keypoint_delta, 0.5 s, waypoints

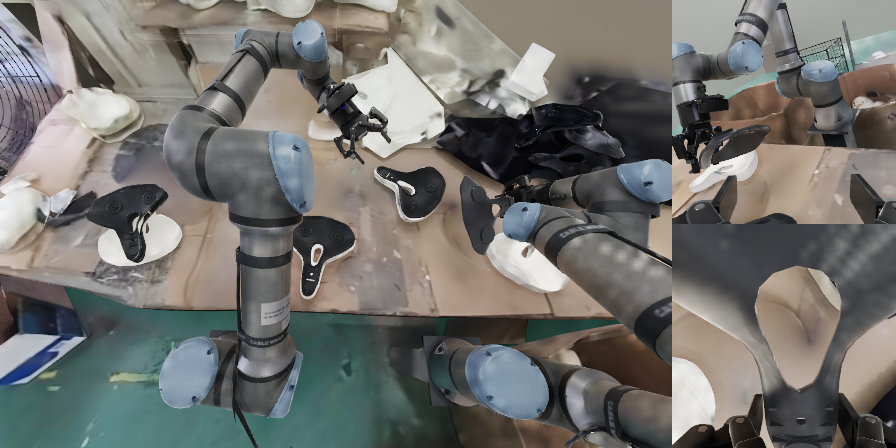R 496 605 370, -13 91 39, -20 -41 89, 60. L 110 479 462, 61 26 -75, -78 36 -51, 87. Camera 759, 0 89 46, 100 0 0

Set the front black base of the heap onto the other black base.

R353480482381402610438418525 L481502490511467490501440501
